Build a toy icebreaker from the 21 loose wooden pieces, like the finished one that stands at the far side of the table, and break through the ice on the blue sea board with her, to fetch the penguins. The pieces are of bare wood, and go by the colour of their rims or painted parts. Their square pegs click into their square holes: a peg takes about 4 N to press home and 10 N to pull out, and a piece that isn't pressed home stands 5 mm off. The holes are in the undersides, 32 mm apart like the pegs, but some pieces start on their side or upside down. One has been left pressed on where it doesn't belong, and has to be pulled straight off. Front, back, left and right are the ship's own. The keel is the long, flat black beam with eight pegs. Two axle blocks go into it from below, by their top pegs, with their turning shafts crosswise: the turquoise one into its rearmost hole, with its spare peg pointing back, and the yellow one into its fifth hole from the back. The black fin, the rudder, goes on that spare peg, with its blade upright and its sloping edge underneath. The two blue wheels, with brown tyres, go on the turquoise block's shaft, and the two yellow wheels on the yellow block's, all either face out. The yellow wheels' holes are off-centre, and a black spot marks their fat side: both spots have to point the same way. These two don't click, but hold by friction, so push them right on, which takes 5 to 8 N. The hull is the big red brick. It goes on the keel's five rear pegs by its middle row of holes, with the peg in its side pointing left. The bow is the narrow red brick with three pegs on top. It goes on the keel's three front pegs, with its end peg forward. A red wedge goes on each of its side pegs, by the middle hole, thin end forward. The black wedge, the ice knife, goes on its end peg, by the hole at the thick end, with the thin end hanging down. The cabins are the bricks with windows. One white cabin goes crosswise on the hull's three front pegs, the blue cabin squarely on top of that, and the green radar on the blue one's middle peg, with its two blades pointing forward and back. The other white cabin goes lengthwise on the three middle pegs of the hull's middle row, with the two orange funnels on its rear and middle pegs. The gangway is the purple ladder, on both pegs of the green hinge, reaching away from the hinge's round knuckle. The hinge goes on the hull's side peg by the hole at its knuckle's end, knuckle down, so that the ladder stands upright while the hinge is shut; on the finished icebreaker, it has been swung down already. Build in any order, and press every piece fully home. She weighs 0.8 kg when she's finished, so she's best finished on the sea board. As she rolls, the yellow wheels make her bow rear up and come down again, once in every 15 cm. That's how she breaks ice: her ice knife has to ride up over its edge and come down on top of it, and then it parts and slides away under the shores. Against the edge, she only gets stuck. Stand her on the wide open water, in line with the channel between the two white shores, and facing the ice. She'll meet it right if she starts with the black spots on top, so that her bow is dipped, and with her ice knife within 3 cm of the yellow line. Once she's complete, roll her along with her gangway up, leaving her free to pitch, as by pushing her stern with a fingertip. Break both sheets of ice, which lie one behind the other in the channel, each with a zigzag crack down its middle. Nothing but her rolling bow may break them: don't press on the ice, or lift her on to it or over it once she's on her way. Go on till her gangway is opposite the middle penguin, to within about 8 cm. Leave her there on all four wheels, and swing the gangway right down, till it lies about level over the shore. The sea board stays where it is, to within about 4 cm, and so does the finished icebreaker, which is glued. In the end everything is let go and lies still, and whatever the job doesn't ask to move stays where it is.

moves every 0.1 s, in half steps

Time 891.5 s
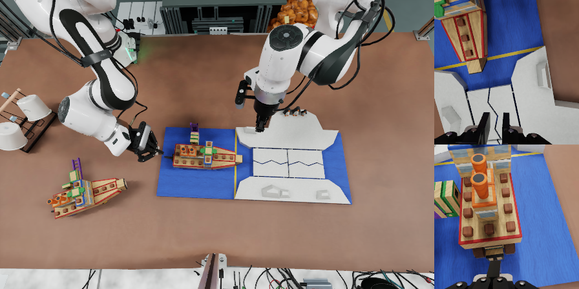C570 R440700313552585492484501401000e374580413 L535674329499599486519513597017e608572428

R497498506 L596478537508406517500
R499496504 L596478537508406515500
R500494502 L598478539508406513500
R500494502 L598476539509406511500
R500496502 L598476539509406511500
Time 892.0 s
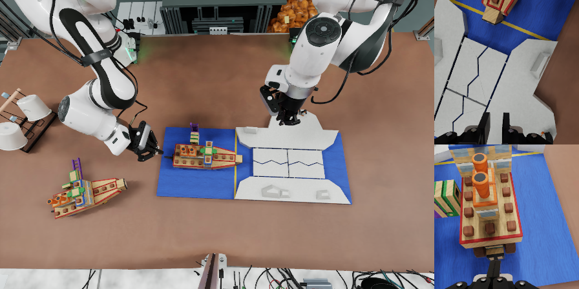C570 R440700313552585492484500401000e374579413 L553672334500600491466509594017e612567438

L596474539509406511500
L596476539507406511500
L596476539507406509500
L594476539507406509500
L590476536505410507500
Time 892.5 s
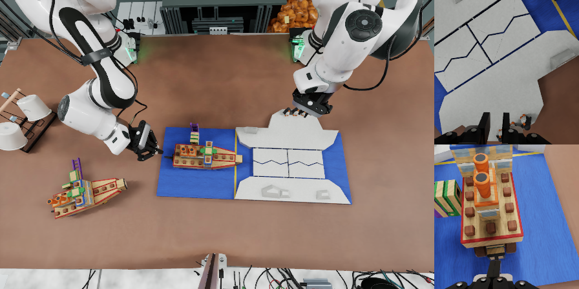C570 R440700313552585492484500401000e374579413 L574669341502600497415503553017e615565449

L584476533505412507500
L571478530503424506500
L557480526503434506500
L538482519501452506500
L522484513501464506500
